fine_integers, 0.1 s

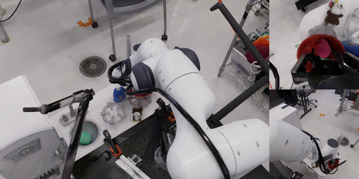R 620 -183 53, 0 -1 -100, 32 95 0, 68. Camera -93 290 1304, 48 -30 -82, -52 -85 0
61971,-18341,5275,5145,30970,-78,6754

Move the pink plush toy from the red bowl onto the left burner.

61971,-18339,5301,5099,30964,-106,6349
